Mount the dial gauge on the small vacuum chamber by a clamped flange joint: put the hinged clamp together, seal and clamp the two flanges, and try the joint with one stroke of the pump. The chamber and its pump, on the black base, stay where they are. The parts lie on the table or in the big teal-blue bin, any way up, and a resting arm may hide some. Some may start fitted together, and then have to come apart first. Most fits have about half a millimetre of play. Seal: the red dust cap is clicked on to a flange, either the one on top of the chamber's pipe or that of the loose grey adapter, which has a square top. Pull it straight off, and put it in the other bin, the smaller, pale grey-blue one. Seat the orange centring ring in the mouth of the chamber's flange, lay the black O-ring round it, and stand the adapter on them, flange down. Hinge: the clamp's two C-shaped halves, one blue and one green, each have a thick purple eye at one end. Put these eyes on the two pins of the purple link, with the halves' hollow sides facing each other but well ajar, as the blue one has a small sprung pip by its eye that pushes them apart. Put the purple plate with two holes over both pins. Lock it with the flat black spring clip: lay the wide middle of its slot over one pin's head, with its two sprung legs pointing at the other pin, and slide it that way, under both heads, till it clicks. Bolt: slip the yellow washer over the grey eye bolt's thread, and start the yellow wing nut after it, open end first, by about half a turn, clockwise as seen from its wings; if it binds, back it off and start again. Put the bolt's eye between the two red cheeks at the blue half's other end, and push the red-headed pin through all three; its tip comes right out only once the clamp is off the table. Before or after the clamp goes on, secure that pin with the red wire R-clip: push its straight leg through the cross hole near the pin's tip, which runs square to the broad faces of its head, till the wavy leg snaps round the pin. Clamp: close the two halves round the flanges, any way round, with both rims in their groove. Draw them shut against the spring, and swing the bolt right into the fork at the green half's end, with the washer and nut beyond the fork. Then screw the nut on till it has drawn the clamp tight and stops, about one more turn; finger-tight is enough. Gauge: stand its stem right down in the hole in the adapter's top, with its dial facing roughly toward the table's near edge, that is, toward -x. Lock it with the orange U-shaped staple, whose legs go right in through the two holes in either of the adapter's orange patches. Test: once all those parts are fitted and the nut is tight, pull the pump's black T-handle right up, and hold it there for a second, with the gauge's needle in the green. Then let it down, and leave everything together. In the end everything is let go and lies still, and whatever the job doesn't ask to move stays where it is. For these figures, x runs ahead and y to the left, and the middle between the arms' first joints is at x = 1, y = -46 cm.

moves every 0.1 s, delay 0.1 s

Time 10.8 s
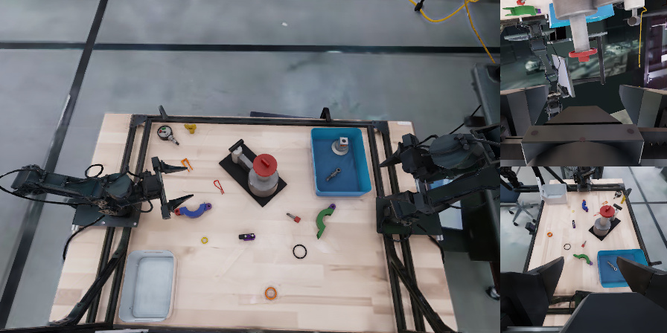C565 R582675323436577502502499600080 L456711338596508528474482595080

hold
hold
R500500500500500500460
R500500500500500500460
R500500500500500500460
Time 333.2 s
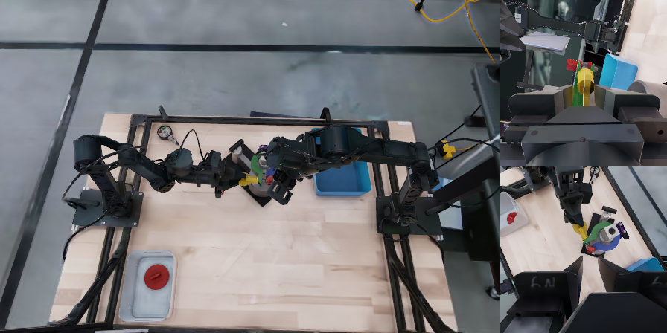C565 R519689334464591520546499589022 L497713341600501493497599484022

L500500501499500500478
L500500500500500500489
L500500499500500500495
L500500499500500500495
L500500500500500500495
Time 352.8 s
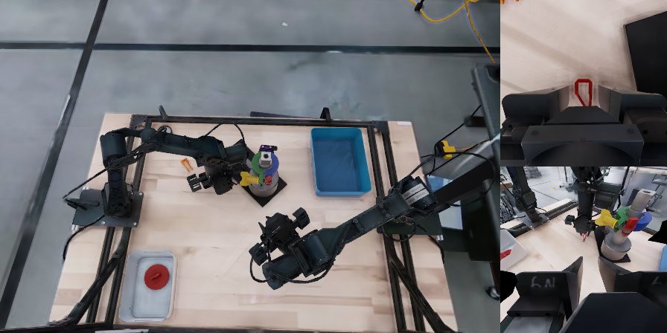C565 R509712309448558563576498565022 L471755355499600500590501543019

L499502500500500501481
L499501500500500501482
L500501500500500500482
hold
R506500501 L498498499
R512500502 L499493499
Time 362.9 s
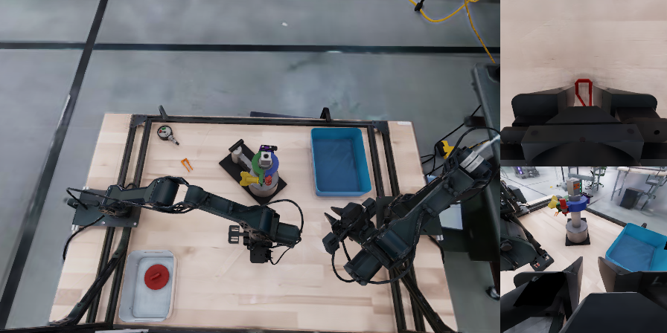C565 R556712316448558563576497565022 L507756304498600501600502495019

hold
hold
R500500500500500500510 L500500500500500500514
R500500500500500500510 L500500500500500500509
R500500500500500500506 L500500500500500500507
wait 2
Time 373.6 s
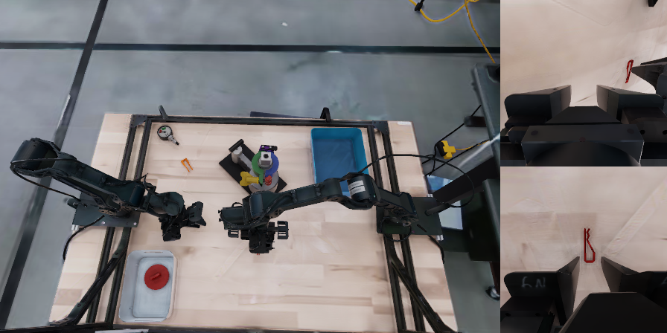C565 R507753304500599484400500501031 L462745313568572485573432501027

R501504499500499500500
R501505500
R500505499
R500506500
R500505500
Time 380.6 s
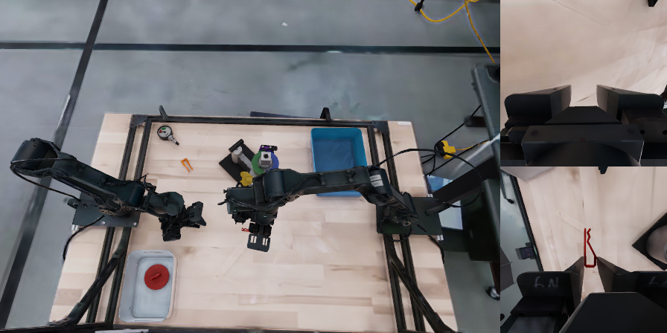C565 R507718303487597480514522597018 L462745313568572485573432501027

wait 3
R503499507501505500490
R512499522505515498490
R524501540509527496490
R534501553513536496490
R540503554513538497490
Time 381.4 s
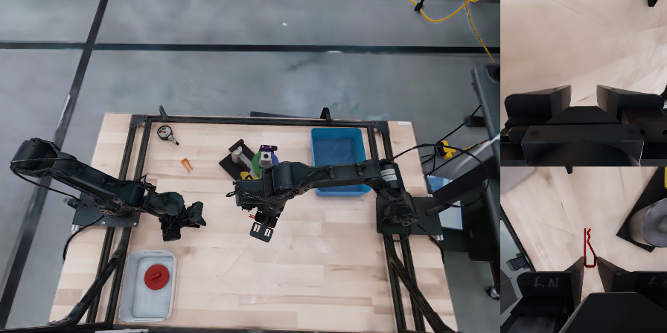C565 R516718316488599495545510589018 L462745313568572485573432501027

R538503546512533499490
R526502530508521500490
R511501512504509500490
R502500503
hold
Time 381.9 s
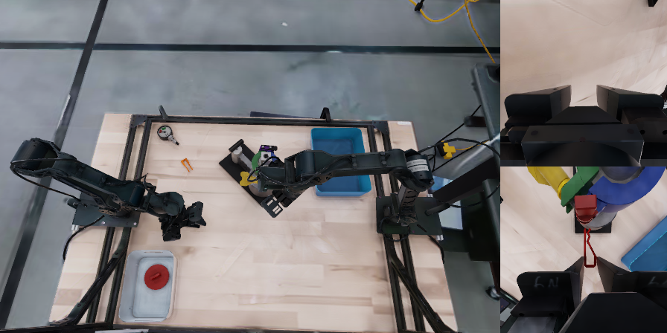C565 R527719329490599512571499571018 L462745313568572485573432501027

hold
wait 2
R499499502500499500490
R499499503500498500490
R499499504500497500490
R499499504
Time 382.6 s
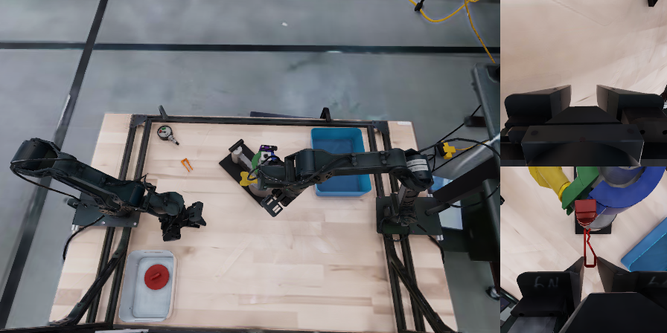C565 R527718330489599512570499572018 L462745313568572485573432501027

R498500503
R497500503
R497500502
R497499502
R497499503
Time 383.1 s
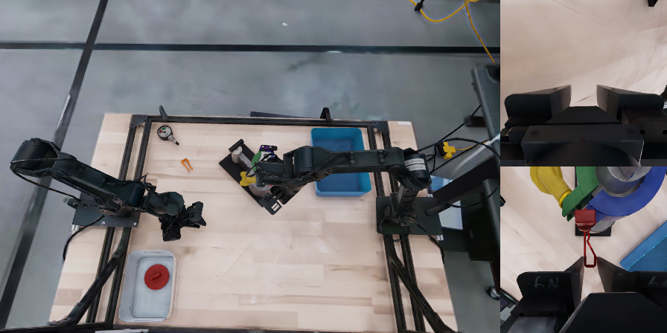C565 R525718331489599511569499572018 L462745313568572485573432501027

R498500502
R498501502
R497500503
R497500503
R499500501
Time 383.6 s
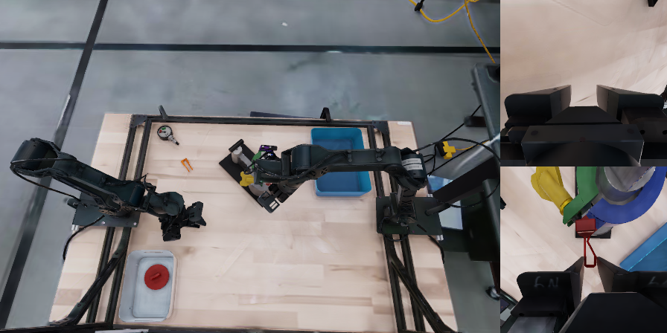C565 R524718333489599511569499572018 L462745313568572485573432501027

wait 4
R499500502
R497500502
R496499503500499500490
R496500504
R497500504
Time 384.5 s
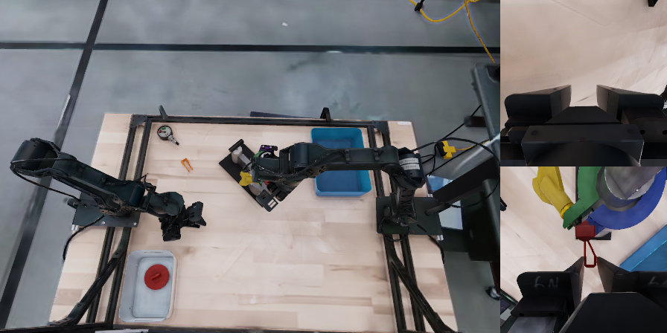C565 R523718334489599511568499573018 L462745313568572485573432501027

R497499503
R498500501
hold
hold
hold
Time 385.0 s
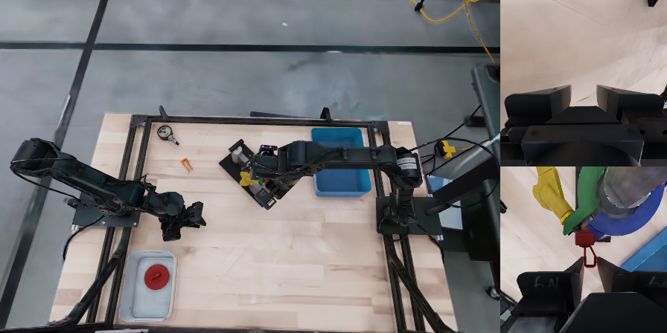C565 R522718335489599511568499573018 L462745313568572485573432501027

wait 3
R500499500501500500514 L500500500501500500540
R500499500501500500511 L500500500500500500540
R500500500500500501509 L500500501500500500529
L500500501500499500510
hold
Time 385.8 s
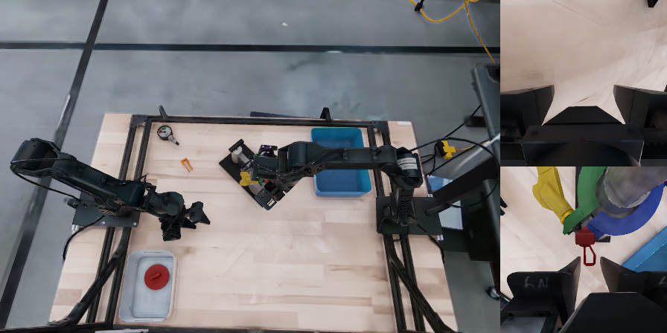C565 R522718335489599512568499573028 L462745314568572485573432501067

hold
hold
hold
R502495498 L500495500
R504489496 L499491500
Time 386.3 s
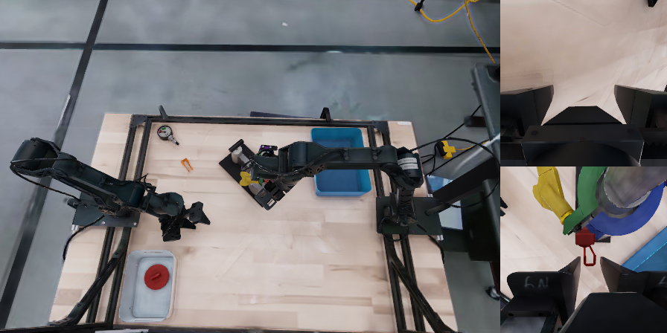C565 R522718335489599512568499573028 L462745313568572485573432501068

R505486496 L500488500
R505487495 L500489501
R504490496 L501491500
R502489498500500502500 L501495500
R501487499500500503500
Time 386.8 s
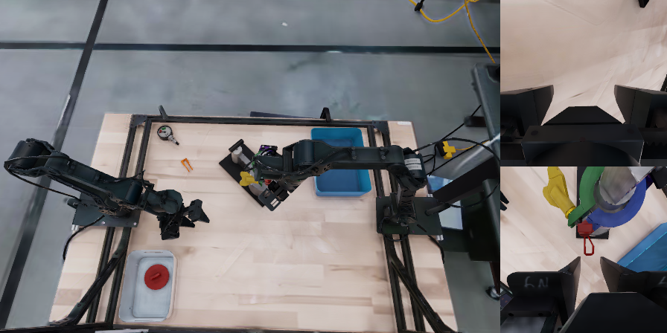C565 R524712332488599512568500574028 L462740314568572486573432501068

R500484500500501504500
R501484499500500504500
R501484499501500504500
R500485499501500504500
R500490499
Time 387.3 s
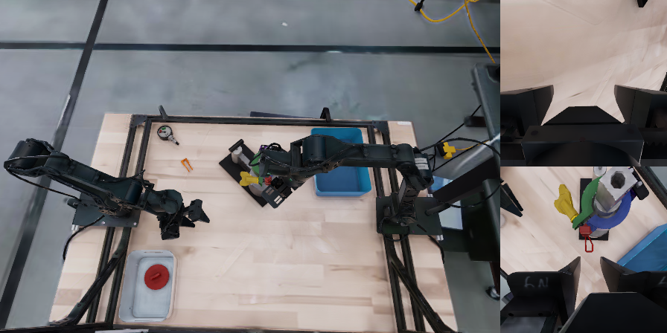C565 R524704332481597512568504574028 L462740314568572486573432501068

R500490501500500503500
R500488500500500504500
R500484500500501505500
R500485500500500504500
R500486501501500504500
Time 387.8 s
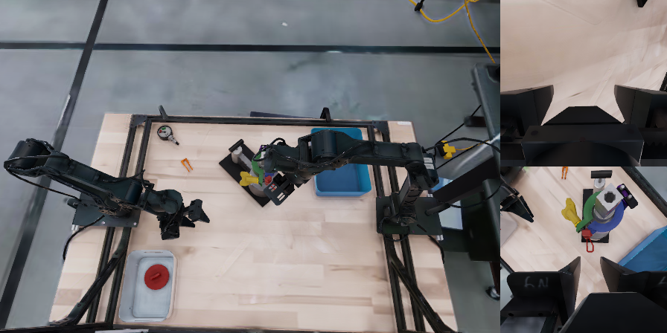C565 R524698332475596513568508573028 L462740314568572486573432501068

R499488500501500504500
R499488500500500503500
R500489500500500503500
R500491500
R500492500500500502500
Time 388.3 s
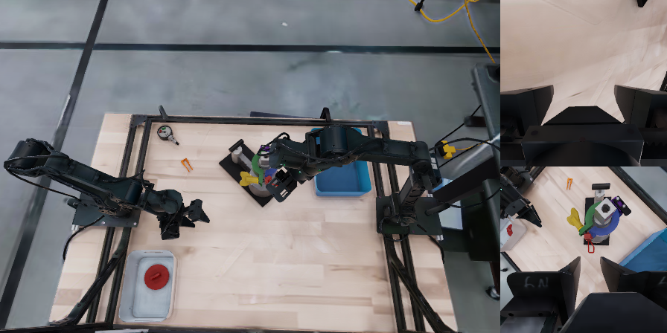C565 R524693332470595513567511573028 L462740314568572486573432501068

R500492500500500503500
R500494500
R500494500
R500494499500500502500
R500495499
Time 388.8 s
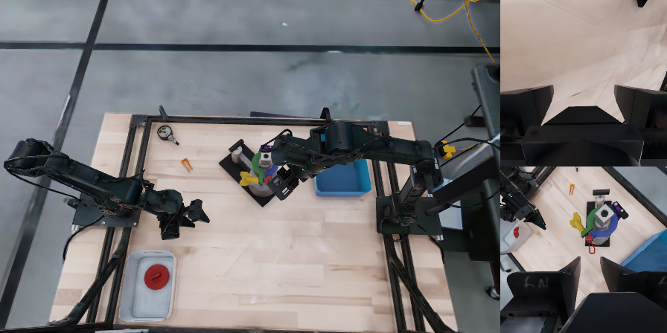C565 R524689332467594513567513573028 L462740314568572486573432501068

R499496500
R499494501500500502500
R500495500
R500496500
R500495500501500502500
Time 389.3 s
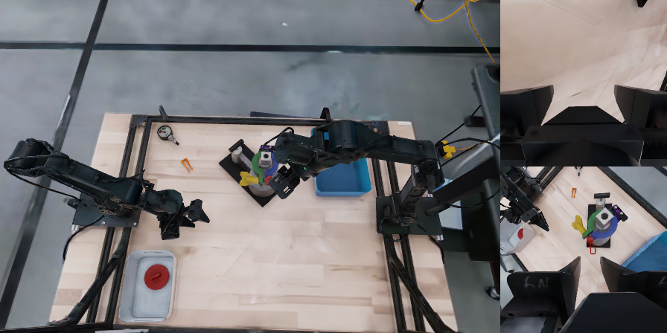C565 R524687332465593513566514573028 L462740314568572486573432501068

R499495500
R500495500
R500495501500501501500
R500497500
R499499500509480498500
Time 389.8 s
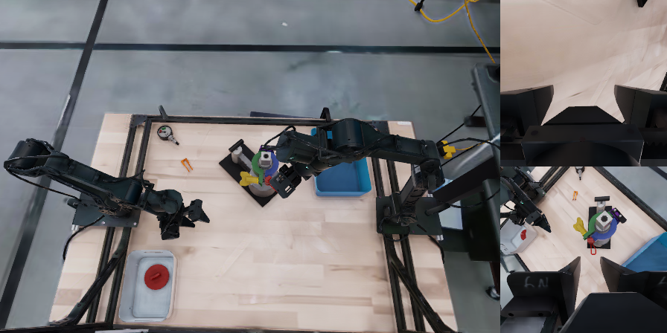C565 R524685332463592514566515573028 L462740314568572486573432501068

R499499500518460494500
R500500500514469495500
R500499501504490499500
hold
hold
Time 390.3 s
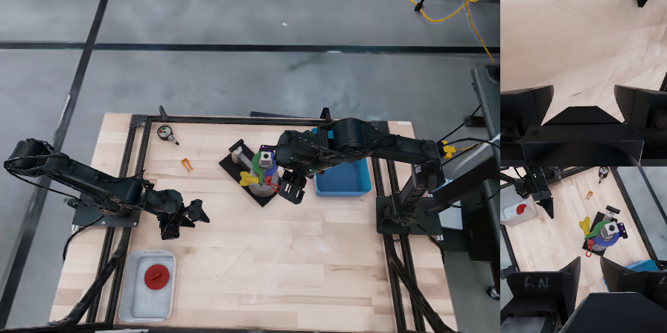C565 R524684333463592514537500593028 L462740314568572486573432501068

hold
R496501502
R483505509499498502500
R467509520497495506500
R454512534496493510500
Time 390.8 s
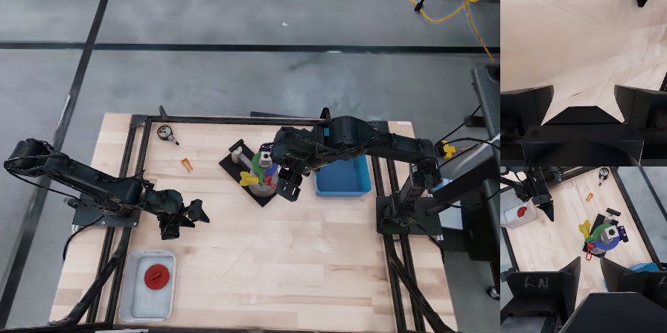C565 R517686337459591511534504594028 L462740314568572486573432501068

R447513547497491513500
R445515561499490516500
R448514573502489518500
R457514582505489519500
R468512584509490519500
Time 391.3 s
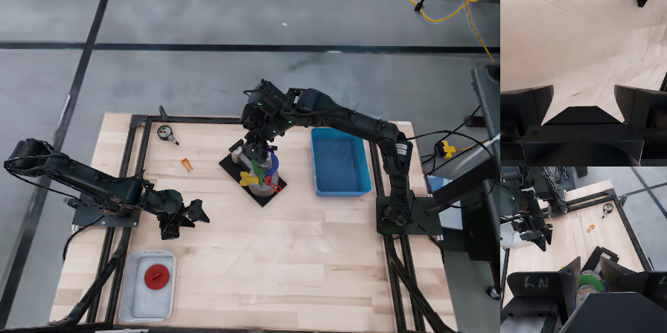C565 R492695369435576501515511598028 L462740314568572486573432501068

R480512581511491517500
R490509570511492515500
R497507555509494511500
R500504533506497507500
R500502512502499503500
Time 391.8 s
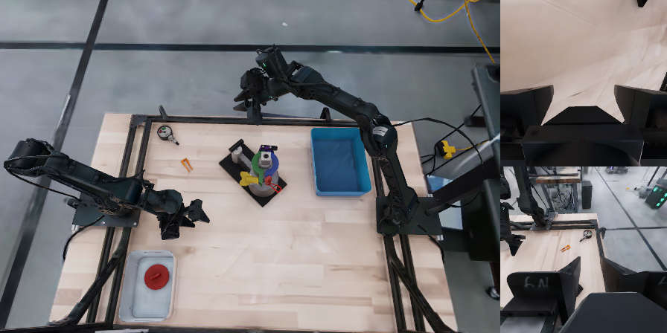C565 R487700401419559503503498600028 L462740314568572486573432501068

R499500502
hold
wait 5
L500500502
L501501506500498501500
L503501513499495503500
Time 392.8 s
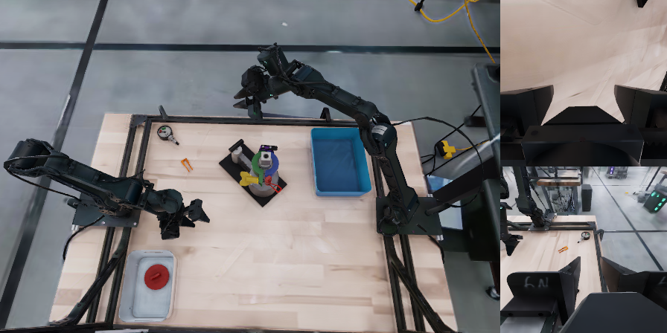C565 R487700401419558503502498600028 L462740315568572486573432502068

L505502520498492504500
L506502526498489505500
L506503532497487506500
L505503538496485508500
L503503543494484508500
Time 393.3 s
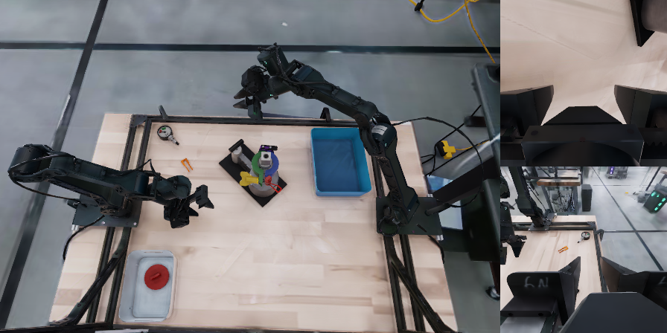C565 R487700401419558503502498600028 L465742328562578496577440520068

L500503547493482508500
L496505551492480508500
L493504554491479507500
L488504556489478506500
L483503557489477506500
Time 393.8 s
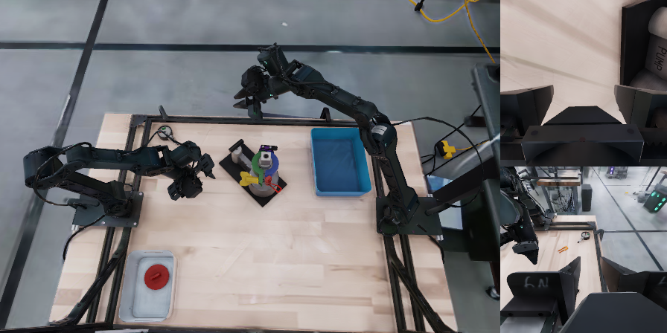C565 R487700401419558503502498600028 L462743354551586504571456555068

L478504556488477505500
L473503555487476503500
L469503553487476502500
L465503550487476501500
L462503546487477499500
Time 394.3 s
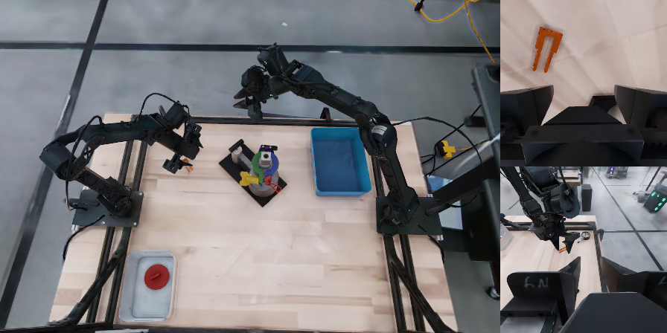C565 R487700401419558503502498600028 L449745381544590504543475587068

L460502542488477498500
L459502537489478497500
L460501532490480497500
L461501527491482496500
L465501522492484496500
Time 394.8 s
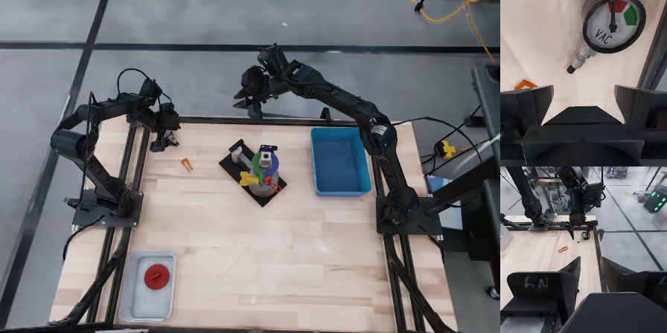C565 R487700401419558503502498600028 L429746399547588504506492600068

L469501517494486496500
L475500513495489497500
L482500509496492497500
L490500505498495498500
L496500502
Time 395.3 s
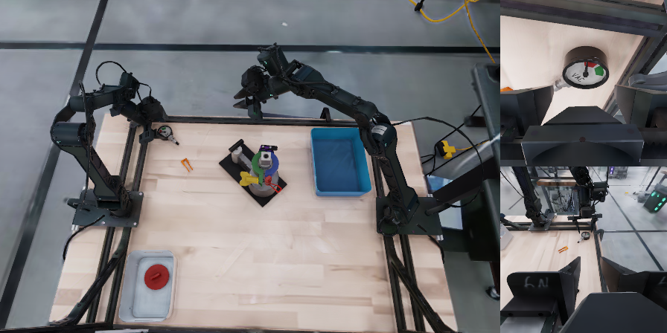C565 R487700401419558503502498600028 L418746405550586506488500599068

hold
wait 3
L501503500
L501506501
L502507501
L501507500
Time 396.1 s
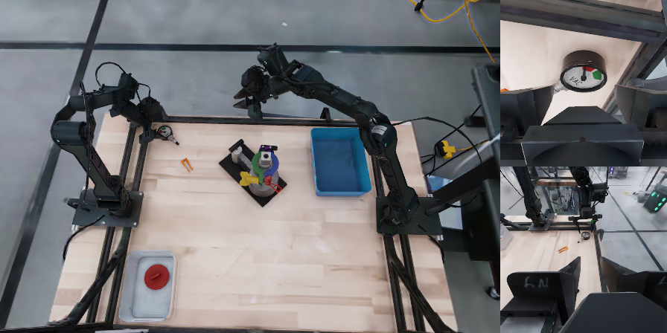C565 R487700401419558503502498600028 L418748405550586506487500599068

L501506500
L501505501
L501505501
L501504500
L501504500
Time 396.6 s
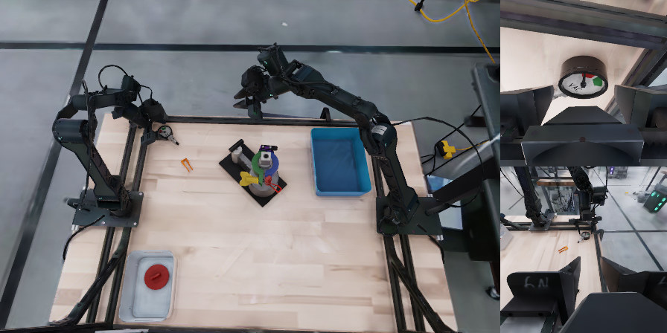C565 R487700401419558503502498600028 L419750405551586506487500599068

L501504500
L501504501
L501505500
L501505500
L501505500
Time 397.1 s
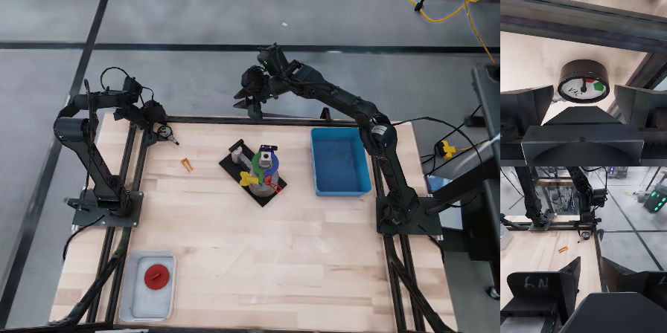C565 R487700401419558503502498600028 L419753405551586506487500599068

L500505501
L500504501
hold
hold
hold
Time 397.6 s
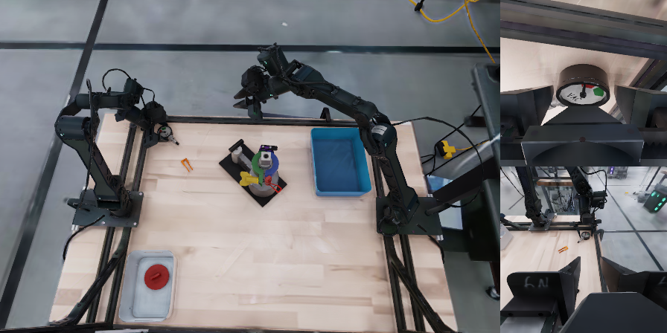C565 R487700401419558503502498600028 L420754405550586506487500599068

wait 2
L500500500500500500460
L500500500499500500460
L500500500500500500460
L500500500500500500460
L500500499500500500460
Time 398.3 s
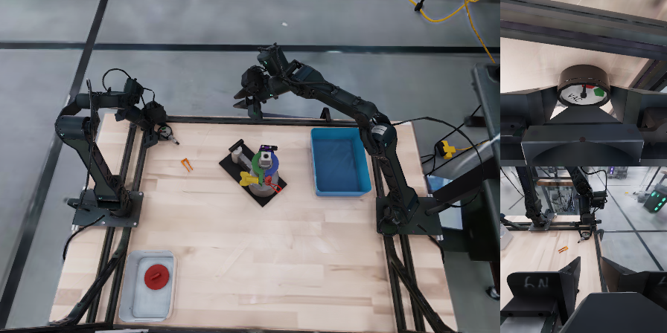C565 R487700401419558503502498600028 L420754405550586506487500599056

hold
L500494500
L500488499
L500484499
L500484500
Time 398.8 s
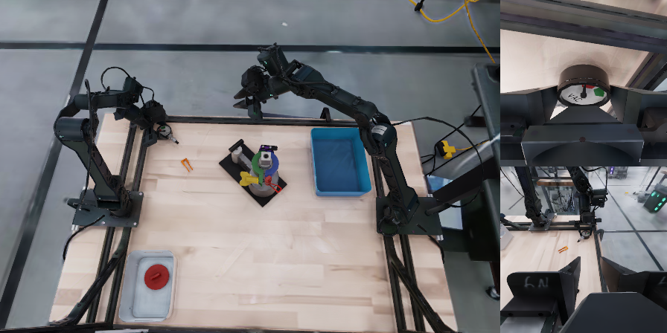C565 R487700401419558503502498600028 L420751405550586506487501599056

L500489500
L501489500
L500487500
L500484500
L500484500
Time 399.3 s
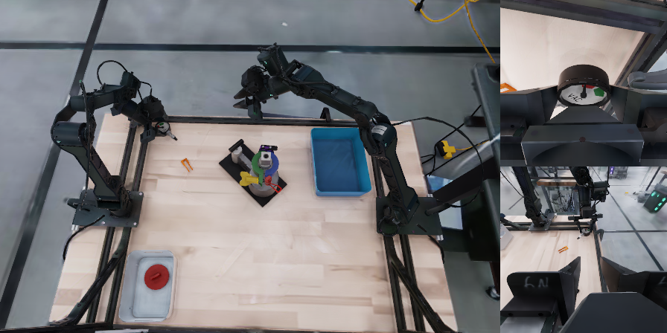C565 R487700401419558503502498600028 L420744405550586506487501599056

L500484500
L500484500
L500487500
L500493500
L500498500
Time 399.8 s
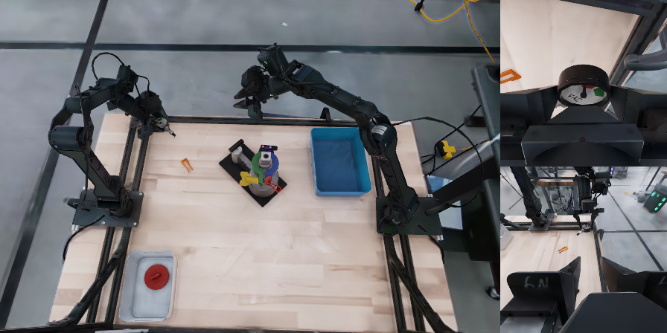C565 R487700401419558503502498600028 L420738405550586506487501599056

hold
hold
R503499498500499499500
R512497491501495498500
R523493481501491498500
R535492473501488497500
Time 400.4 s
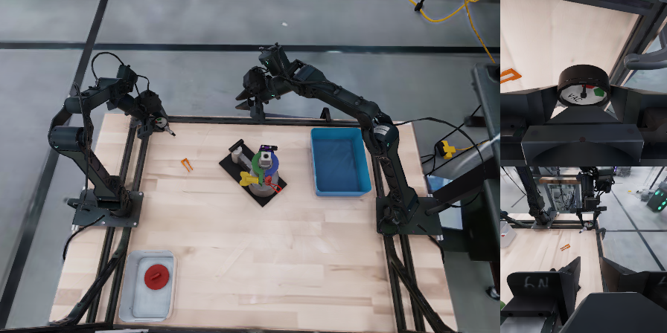C565 R491699397420560498496498600028 L420738405550586506487501599056

R543491465501486498500
R549492459500485498500
R551494454500484499500
R552494454499484500500
R548497456499486501500
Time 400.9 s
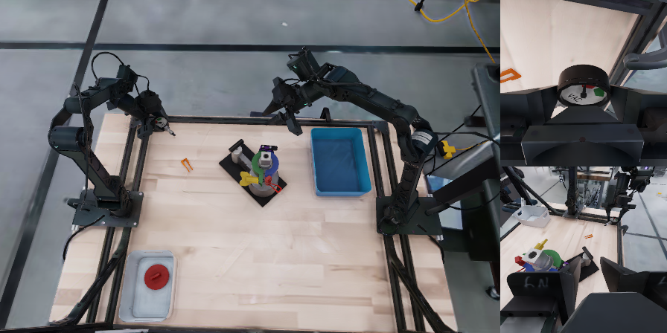C565 R513694379424562480473498596028 L420738405550586506487501599056

R541498461499488502500
R532500469499491502500
R519500481499495502500
R508500493
R502500498
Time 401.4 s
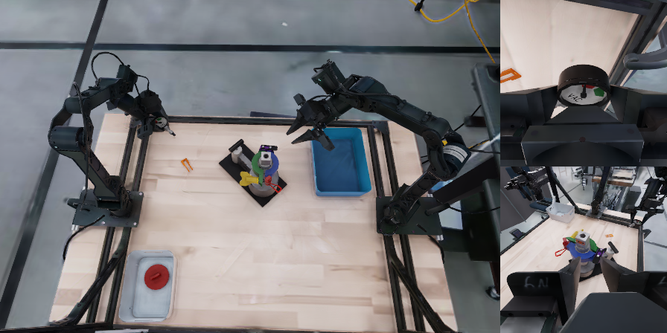C565 R529693364426559467459499591028 L420738405550586506487501599056

hold
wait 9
L502500501500501501490
L505499502501504503490
L511499504504507507490
L516498507506510510490
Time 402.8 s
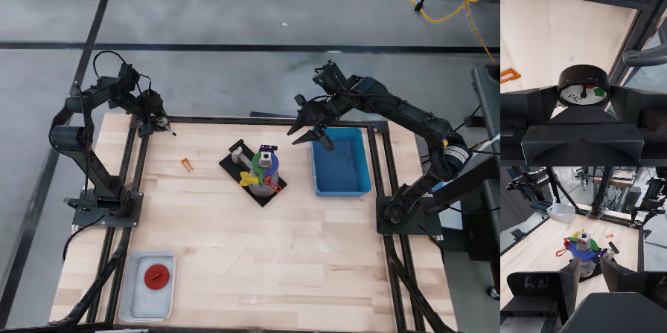C565 R529693363426559467459499591028 L422738406547588505492498600056

L521497509508512513490
L528494511510514516490
L535490511513516517490
L542486510516517517490
L548482508518517517490
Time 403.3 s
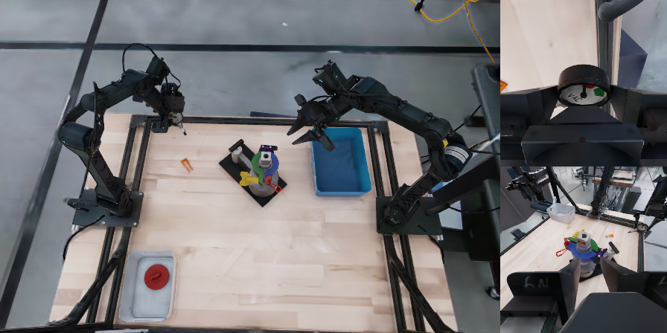C565 R529693363426559467459499591028 L437734411525596514521480596056

L555476505521518517490
L561470500523518515490
L566465492525518513490
L570460483526517511490
L570455474526516508490
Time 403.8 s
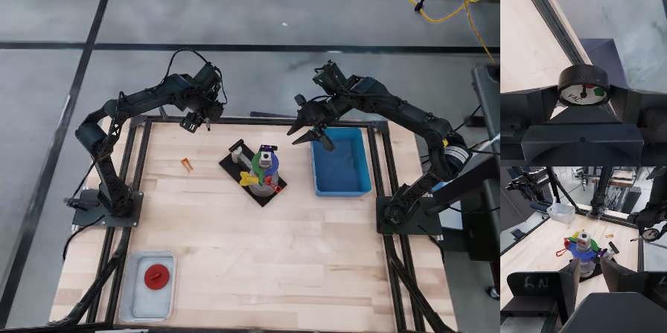C565 R529693363426559467459499591028 L468719409511587547558455568056

L568452465526514505490
L563451456526513503490
L557450448525512500490
L550450443523511498490
L541453441520509496490
